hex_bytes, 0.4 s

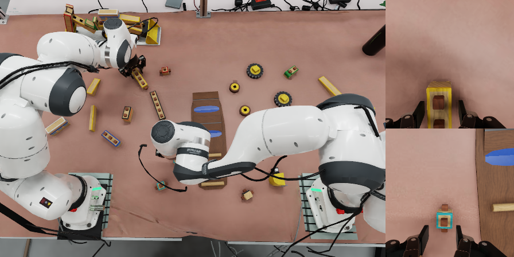R -98 969 194, 1 100 0, 100 -1 -2, 43. L -317 1037 641, 0 100 0, 83 0 56, 53. Camera 1057, -2 95 31, 100 3 0

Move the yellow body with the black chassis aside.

8008008008008008008558057FE7FA800800800669
